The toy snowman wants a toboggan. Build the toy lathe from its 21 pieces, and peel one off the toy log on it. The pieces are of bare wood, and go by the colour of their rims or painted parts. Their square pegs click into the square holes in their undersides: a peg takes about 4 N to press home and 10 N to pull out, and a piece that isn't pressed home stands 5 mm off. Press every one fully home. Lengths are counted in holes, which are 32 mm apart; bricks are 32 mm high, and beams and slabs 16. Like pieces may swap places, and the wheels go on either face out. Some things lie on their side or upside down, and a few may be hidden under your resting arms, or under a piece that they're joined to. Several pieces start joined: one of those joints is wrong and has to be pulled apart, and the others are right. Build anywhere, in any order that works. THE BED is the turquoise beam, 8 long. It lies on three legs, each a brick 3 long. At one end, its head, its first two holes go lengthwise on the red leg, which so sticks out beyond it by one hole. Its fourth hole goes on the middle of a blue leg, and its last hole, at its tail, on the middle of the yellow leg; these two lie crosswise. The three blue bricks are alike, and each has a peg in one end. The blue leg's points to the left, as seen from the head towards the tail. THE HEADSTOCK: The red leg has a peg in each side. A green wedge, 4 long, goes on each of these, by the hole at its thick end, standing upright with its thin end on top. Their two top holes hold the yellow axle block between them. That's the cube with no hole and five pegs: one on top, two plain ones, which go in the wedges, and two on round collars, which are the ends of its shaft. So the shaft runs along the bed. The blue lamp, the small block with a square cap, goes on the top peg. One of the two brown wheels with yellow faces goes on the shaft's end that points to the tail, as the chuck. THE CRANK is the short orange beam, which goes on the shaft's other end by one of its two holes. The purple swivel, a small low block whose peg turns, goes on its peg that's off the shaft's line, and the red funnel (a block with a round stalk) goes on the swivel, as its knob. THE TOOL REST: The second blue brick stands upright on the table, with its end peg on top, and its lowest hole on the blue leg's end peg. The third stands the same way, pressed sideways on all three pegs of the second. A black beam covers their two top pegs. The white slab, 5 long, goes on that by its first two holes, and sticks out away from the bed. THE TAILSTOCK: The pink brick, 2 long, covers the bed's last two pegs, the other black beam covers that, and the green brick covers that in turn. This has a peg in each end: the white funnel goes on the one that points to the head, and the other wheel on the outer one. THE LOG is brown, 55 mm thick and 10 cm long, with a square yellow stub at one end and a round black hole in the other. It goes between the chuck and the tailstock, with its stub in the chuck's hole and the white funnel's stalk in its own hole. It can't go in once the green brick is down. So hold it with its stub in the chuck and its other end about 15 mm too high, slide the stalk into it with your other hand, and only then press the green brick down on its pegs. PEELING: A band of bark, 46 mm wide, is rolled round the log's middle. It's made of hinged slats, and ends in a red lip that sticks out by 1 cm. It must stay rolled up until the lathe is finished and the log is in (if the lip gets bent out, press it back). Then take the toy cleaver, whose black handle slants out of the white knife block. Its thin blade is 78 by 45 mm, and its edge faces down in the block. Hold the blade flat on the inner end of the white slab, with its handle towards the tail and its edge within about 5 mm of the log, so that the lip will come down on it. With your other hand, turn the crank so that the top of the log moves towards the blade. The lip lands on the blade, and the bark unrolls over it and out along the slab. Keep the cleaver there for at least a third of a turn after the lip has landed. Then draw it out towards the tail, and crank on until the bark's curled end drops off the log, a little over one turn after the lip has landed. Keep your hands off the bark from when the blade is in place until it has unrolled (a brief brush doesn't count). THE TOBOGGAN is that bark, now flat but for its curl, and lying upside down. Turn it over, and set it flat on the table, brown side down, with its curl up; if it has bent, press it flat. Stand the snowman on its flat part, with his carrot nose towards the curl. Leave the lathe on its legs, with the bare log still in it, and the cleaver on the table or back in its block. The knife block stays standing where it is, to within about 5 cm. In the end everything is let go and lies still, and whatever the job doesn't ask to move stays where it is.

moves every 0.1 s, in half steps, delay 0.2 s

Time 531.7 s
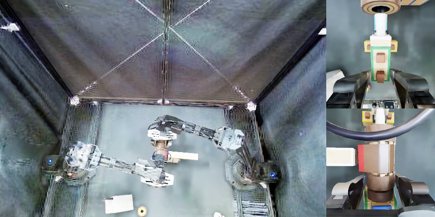C564 R502789332490595469401492509054 L498785284499600500400499509031

R503502506 L500486506
R504502504 L500486506
R504502504 L503488506
R504502504 L501492501
R503504506 L501494501
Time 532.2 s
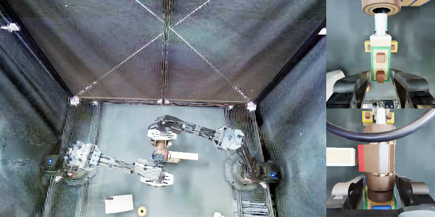C564 R502789332490595469401492509054 L497784284500600500400500509031

R504504504 L501496501
R504502504
R504502504
R504502504
R503502506
R504502504
R504502504
R504502504
R504502504
R504504504
